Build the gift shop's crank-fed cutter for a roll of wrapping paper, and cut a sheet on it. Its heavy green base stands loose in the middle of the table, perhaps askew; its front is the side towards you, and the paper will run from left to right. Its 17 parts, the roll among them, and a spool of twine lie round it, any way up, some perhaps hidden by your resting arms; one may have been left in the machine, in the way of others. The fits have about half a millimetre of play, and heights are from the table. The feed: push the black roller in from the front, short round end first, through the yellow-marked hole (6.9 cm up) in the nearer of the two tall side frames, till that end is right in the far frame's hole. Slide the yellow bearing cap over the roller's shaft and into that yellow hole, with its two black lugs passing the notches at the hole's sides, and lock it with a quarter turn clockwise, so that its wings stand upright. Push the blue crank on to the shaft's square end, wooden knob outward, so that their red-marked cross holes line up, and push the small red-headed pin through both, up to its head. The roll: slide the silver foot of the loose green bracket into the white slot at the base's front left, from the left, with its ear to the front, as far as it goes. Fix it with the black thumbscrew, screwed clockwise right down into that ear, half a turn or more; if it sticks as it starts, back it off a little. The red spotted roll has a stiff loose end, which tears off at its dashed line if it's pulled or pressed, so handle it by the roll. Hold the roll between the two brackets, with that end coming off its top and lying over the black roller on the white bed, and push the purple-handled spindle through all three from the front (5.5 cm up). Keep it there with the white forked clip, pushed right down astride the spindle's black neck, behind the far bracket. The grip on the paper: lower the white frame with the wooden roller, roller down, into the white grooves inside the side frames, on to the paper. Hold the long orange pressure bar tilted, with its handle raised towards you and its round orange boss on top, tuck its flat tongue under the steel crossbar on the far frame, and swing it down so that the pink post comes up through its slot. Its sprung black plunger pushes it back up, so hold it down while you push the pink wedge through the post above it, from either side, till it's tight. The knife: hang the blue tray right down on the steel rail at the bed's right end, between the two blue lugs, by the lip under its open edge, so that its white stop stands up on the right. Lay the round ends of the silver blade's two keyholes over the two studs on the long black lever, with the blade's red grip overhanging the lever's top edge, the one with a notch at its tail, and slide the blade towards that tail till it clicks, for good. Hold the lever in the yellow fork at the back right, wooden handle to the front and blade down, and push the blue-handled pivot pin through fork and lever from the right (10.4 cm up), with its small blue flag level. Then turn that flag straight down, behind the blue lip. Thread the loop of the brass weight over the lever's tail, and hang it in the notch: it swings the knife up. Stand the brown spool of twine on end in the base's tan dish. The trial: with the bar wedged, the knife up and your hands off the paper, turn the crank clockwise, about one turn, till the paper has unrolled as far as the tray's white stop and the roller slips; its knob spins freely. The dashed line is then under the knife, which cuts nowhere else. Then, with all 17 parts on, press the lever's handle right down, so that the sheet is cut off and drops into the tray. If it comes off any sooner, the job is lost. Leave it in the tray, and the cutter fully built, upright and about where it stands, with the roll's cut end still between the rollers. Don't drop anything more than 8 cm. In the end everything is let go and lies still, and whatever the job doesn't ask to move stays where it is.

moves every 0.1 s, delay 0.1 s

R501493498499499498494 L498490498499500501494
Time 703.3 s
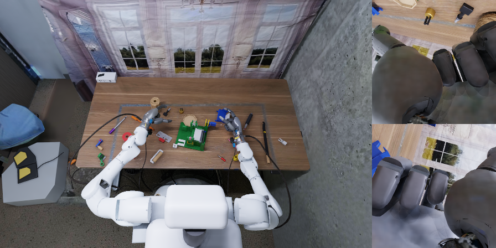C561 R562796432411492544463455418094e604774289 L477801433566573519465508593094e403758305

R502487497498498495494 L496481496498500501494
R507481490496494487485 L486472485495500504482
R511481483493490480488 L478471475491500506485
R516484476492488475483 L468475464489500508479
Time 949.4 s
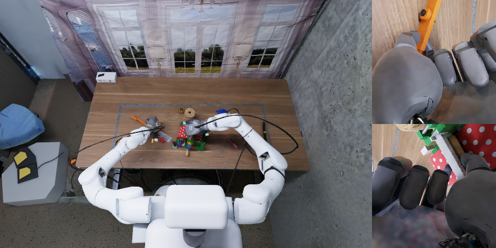C561 R516805408508587549597504478021e606747335 L446832428442571540557500582005e401748317

R499471486 L504454500496494494498
R493456478504497500500 L508447501491488489498
R489446473508495499500 L512451499486483485498
R481441470512492498507 L514455500485481484498
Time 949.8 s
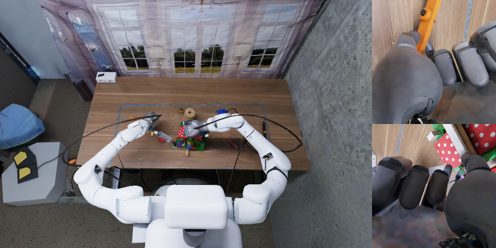C561 R514792400508586551598503480021e609744334 L447818425447582522545506589005e399744318

R477443470513490497507 L515458499485480484498
R470447468515488496508 L513463498485480483498
R466449468518487496505 L513465498485480483498
R457457466520484495507 L512468497484479483498
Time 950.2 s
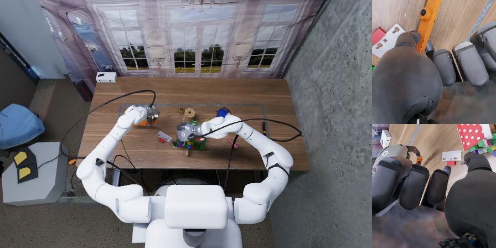C561 R504771388504574567600501493030e608739338 L454803422466593487522521595005e402742325

R452464469522482494506 L514469496483479483498
R453484484522483494505 L514470495483479483498
R457502499520484495500 L515471495484479483498
R473514510511490497500 L514472495484479483498e500488509
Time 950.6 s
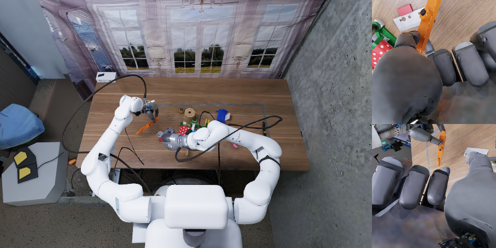C561 R486760380492551586599491514036e597737347 L460792419497590457502543590005e405741330

R486517515503496498500 L515474494483480483498e498484508
R497511512 L511476494483480484498
R499505503 L513478492482480484498
Re505492502 L514478492482479483498
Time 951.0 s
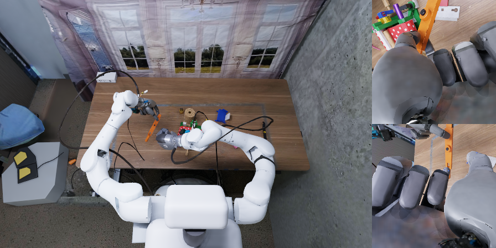C561 R481765385488545588597488519036e592739348 L466782416532574440491565576005e406737333

Re507490502 L515478492482479483498e494491499
R502500502 L514480493483479483498e491490496
L511482493483480485498
L512484492484481485498
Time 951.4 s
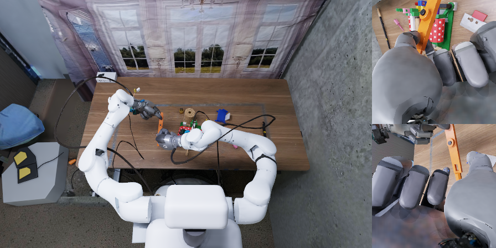C561 R481765384488546588597488520036e593737349 L472773412565545439491584553005e404736332

L511485493485482485498
L509489494488487488498e496503493
L507491496491490491498e495499494
Re504495501 L500497499496494497498
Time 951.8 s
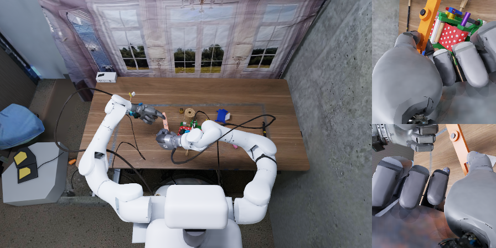C561 R481765384488546588597488520036e593736349 L477767409585518450499595532005e404738330

Re504495501
hold
hold
hold
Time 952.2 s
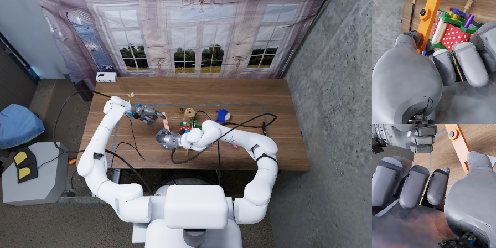C561 R481765385488546588597488520036e594735349 L477767409586517451499595532005e403738329

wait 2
R500502504
R499504508500499498500
R500508514500500497500
R499508516500500497500
R500507512
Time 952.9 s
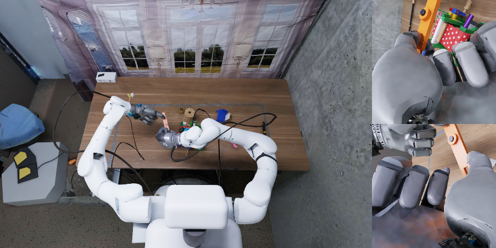C561 R481767388488546588597486520036e593735350 L477767409586517451499595531005e403738329

R499505510
R499505509e501493502
R499505508e502493502
R500504509
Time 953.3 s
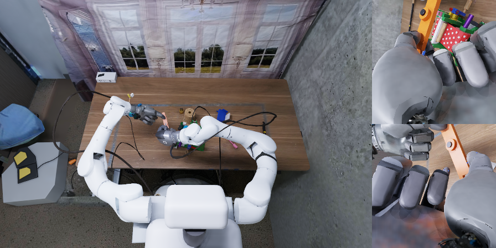C561 R480769392488546588597485521037e592734350 L477767409586517451499595531005e403738329

R500503507
R500503506
R499504506
R499504506
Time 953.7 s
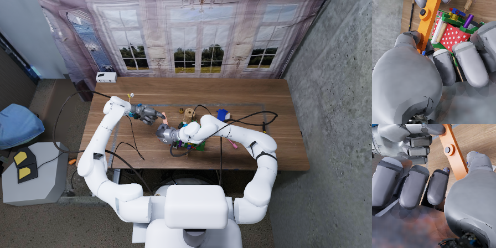C561 R480770395489546588597485520037e592733351 L477767409586517451499595531005e403738329

R500503503500500500462
R500502500500500500462
R500501499500500500483
R500501499500500500483e501496501
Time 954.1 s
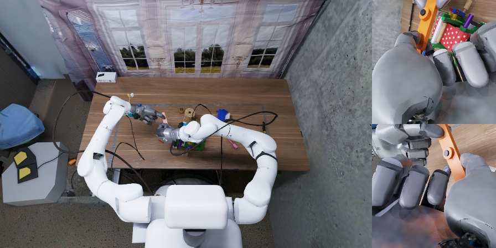C561 R480770396489545588597485520020e592733351 L477767409586517451499595531005e403738329

R500501499500500500483e501496501
hold
hold
hold
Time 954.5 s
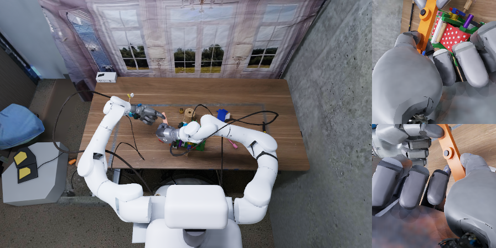C561 R480771396489545589597485520020e593732351 L477767409586517451499595531005e403738329

hold
L501500500500500500515
L500500500500500500515
L500500500500500500509
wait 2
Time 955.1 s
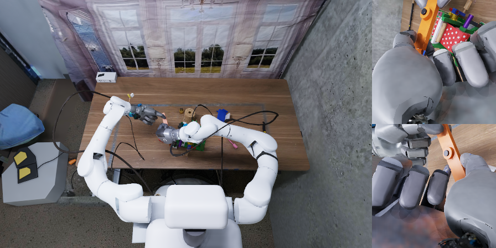C561 R480771395489546588597485520020e593732351 L477767409586517451499595531014e403738329

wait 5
L494499504
L488498507
R508502501495504501490 L475497513501500501500
R515504502491508502490 L466495517501500502500
R533510506484514504490 L456505509510501511507e482477488
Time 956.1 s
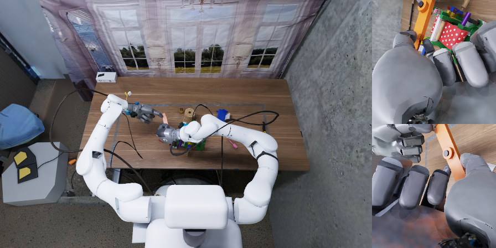C561 R481771395491549587597486518020e594732350 L471766412585517450499595532014e401735329

R545515506480518506490 L452517497518502520507e473480468
R554521510478521506490 L457527481521504524507
R556526510477521507490 L469531472520505523505
R551532511479519506490 L475533466520506523506
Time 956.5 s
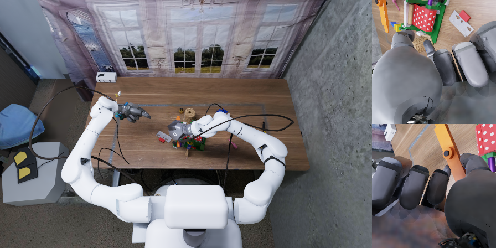C561 R498777396504571570600497497020e604734344 L453772411575550457477581554022e393727317

R546536510481517505490 L476533464521506524505
R529534507487511504490 L481532465519505523500e490479441
R517530507493506502490 L484531466519505522500
R506517502496503501490 L487526470518505520500e501537446
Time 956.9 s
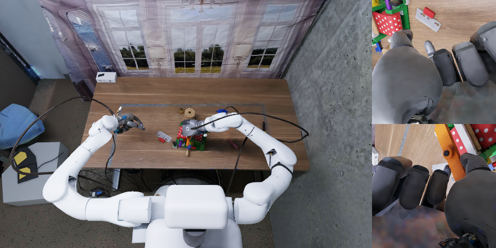C561 R513789400511585552598501479020e612736337 L444784401556577469461557573026e386720297

R502507500 L485520473517503518500e502539446
L488510479511501511500e502525461
L497502489503500502500
L500498500
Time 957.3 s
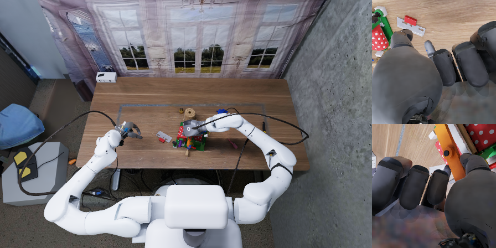C561 R514792400511586550597501477020e612737336 L440790393540590482456537582026e386730283

hold
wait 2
R500504500
R501506501500500502490
R501507501
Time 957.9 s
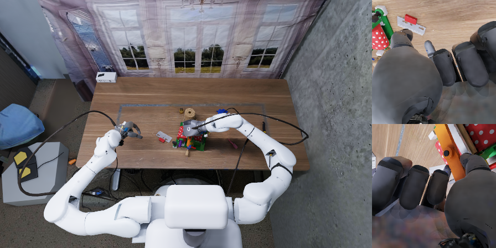C561 R514793400511586550597501477020e612737336 L440790394540590482456536582026e386730282

R502508501500501502490
R501507502
R501506501500501502490
R501503502
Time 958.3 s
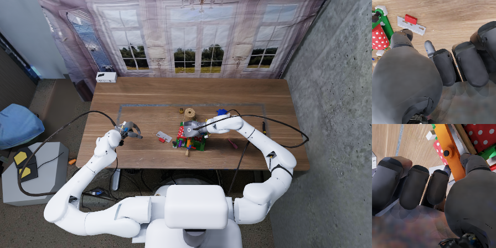C561 R514796400508586550597504476020e613739334 L440790394540590482456536582026e386730282

R503502505
R502501504
R501500502
hold
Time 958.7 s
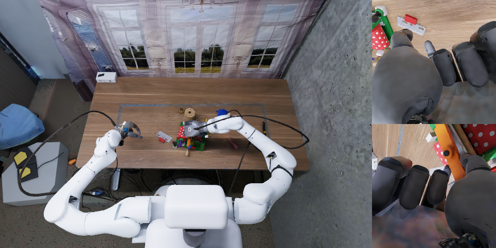C561 R514797401508586550597505476020e613739334 L440790394540590482456536582026e386730282

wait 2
R501499501500499499490
R501498502
R501499503
R500500502
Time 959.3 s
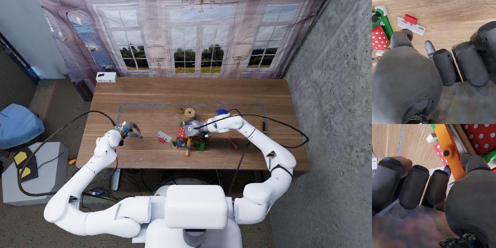C561 R515796402509586550597504476020e612739334 L440790394540590482456536582026e386730282

R500501502
R500501502
R501501502
R501500502
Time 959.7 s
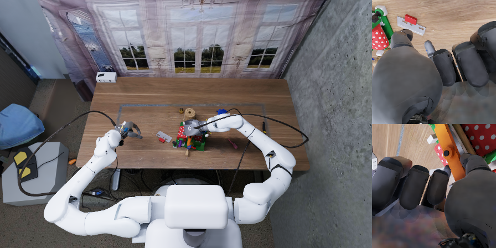C561 R515797403509586550597504476020e612739335 L440790394540590482456536582026e386730282

R501501504
R501502507
R501501506
R501501503
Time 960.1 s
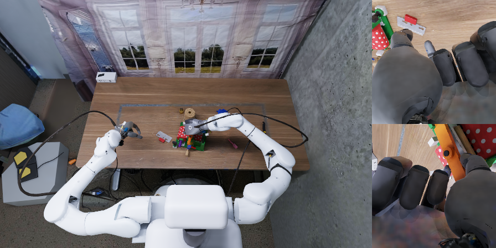C561 R515797405509586550597504476020e612739335 L440790394540590482456536582026e386730282

R500500502
hold
hold
hold
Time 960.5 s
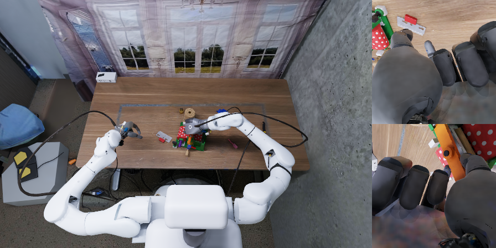C561 R516797405509586550597504476020e611739336 L440790394540590482456536582026e386730282

hold
R500502499503500499490
R499504499506500499490
R499505499507500499490
R500504499506500499490
R500500500500500500490
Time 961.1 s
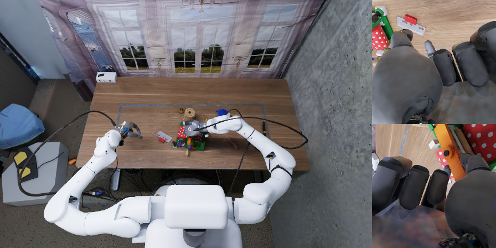C561 R515799405510582556597503477020e612740334 L440790394540590482456536582026e386730282

R500500500500500500490
hold
hold
hold
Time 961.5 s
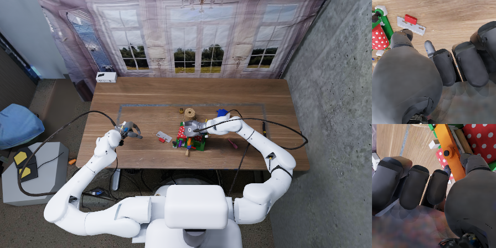C561 R515799405510582556597503478020e613740333 L440790394540590482456536582026e386730282

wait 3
R500500500501501500490
R500500499502502500490
R500502499503501500490
R500503499503500500490
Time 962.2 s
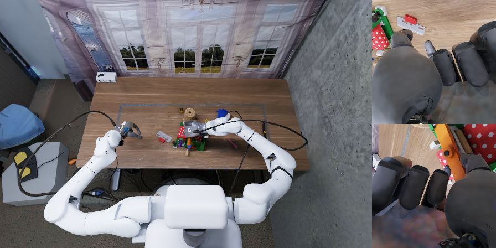C561 R515799405511581558597504476020e613741332 L440790394540590482456536582026e386730282

R500504499505500499490
R500505499507500498490
R500503499504500499490
R500502499
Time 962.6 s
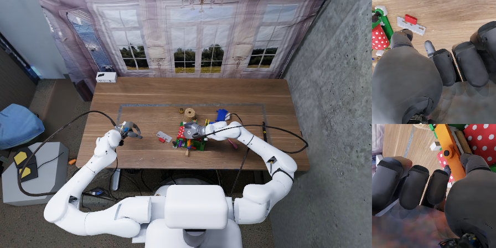C561 R515801405512576564597504477020e614743330 L440790394540590482456536582026e386730282

hold
hold
R500500499500500500514
R500500499500500500514
R500500499500500500513
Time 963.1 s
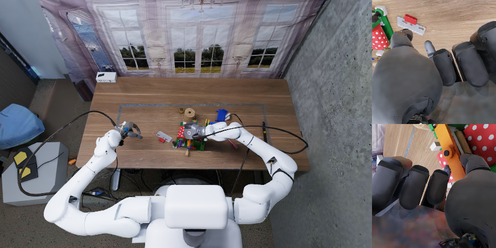C561 R515801405512576564597504476023e614743330 L440790394540590482456536582026e386730282

hold
hold
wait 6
R499495496
R498489491
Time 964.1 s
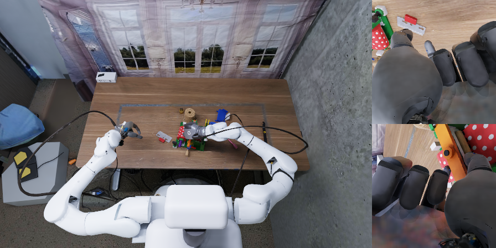C561 R515800404513576564597504476029e615743329 L440790394540590482456536582026e386730282

R498478482500501501500
R499470476500503502500
R510474476498513509500
R521482479497523516500
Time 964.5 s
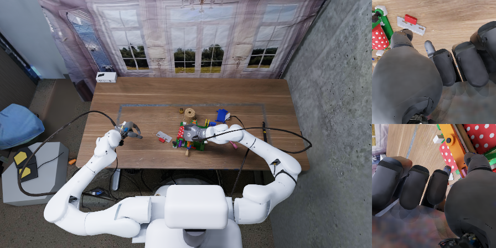C561 R515791397513577563596507471029e619741325 L440790394540590482456536582026e386730282

R534495482495527518500
R536503482494526518500
R539508486494527517500
R539510486494527517500e519478452
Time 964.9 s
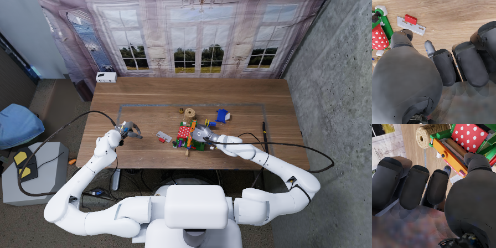C561 R527787392514583554574528439029e631736305 L440790394540590482456536582026e386730282

R540513487494527518500e514476459
R541516488494527518500
R542519490494527517500
R541519491494526517500
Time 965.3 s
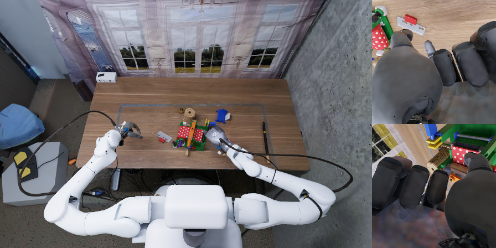C561 R543789390510589544535538415029e636727291 L440790394540590482456536582026e386730282

R541521491494526518500
R544522493494528518500
R545524495494528517500e493537459
R541522497495527518500e487552450
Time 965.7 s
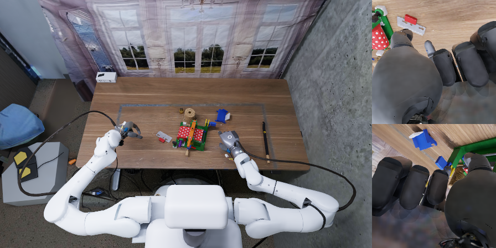C561 R559795388501593536492536407029e636728281 L440790394540590482456536582026e386730282

R543524500495529519500
R543524502495529519500
R539525504495528519500
R537526506496528519500
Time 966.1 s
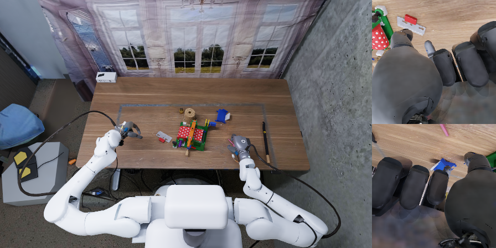C561 R575805388490594531450522416029e628747266 L440790394540590482456536582026e386730282

R532528509497527518500
R526531510497525517500
R514529511498516511500
R506526512499508505500
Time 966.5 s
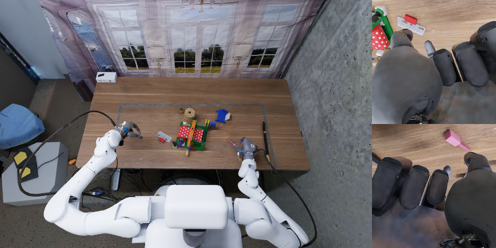C561 R587816390479592532421503439029e617762261 L440790394540590482456536582026e386730282

R501515508500503502500
R499506503
hold
hold
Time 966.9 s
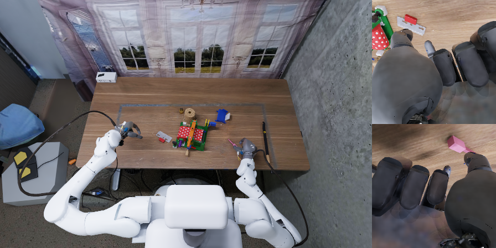C561 R588821392477592533418500443029e612767262 L440790394540590482456536582026e386730282

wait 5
R499504502
R498508504
R497514505
R496516506
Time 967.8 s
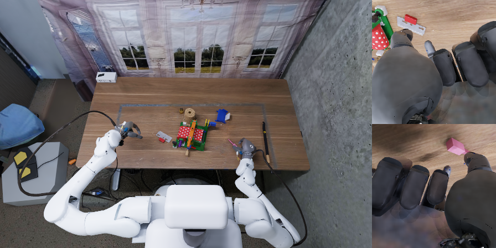C561 R587824394477592533418500443029e611768263 L440790394540590482456536582026e386730282

R496514505500500499500
R497511504
R497509504
R498508503
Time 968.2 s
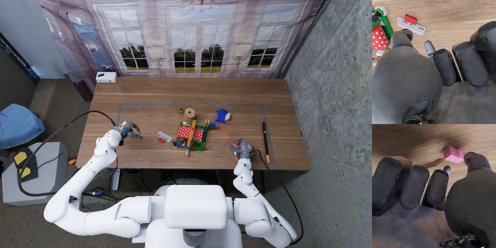C561 R586829395478592533418501443029e609770265 L440790394540590482456536582026e386730282

R498507503
R499504502
R499505502
R499505503
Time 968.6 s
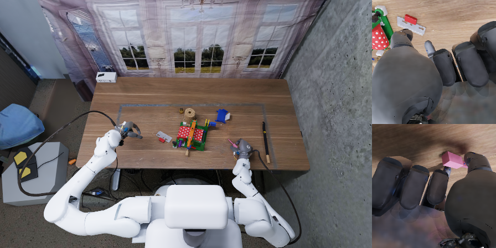C561 R586832396478592533418501443029e608771266 L440790394540590482456536582026e386730282

R499506502
R499503501500500500470
R500501500500500500470
R501501500500500500491
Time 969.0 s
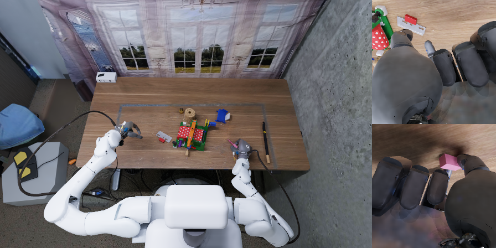C561 R585833397478592533418501442011e608771267 L440790394540590482456536582026e386730282

R501501499500500500492
R501501499500500500492
hold
hold
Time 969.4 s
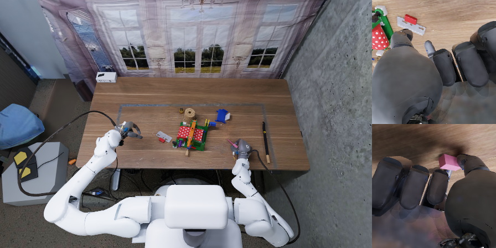C561 R585833397478592534418501442011e608771267 L440790394540590482456536582026e386730282

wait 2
R501494499 L504499498503505503500
R501486500 L508499496506510505500
R497464500500497500492 L517498490510518508500
R494447499501495500492 L522498487513523511500e503511480
R482435496502487501492 L528498484514526512500e503511481
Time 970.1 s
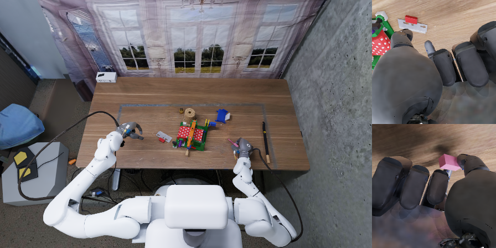C561 R584825396477592532420500441011e611768266 L443789392528595487469522593026e386731278

R470435491501480502492 L530499483514526511500
R455445487502475501492 L531498483514526511500
R446455485502472501492 L530498484514525512500
R435476484501471502492 L531498484515526512500
